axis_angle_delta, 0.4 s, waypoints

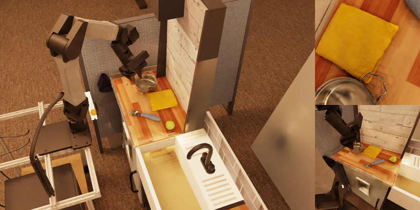R 280 139 63, 39 -36 -85, -88 -43 -22, 33. Camera 43 -843 990, 22 64 -73, 95 -32 0

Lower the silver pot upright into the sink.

position: -0.6 -0.1 -0.5; rotation: -0.23 0.92 -0.31 2.1; gripper: 3.3
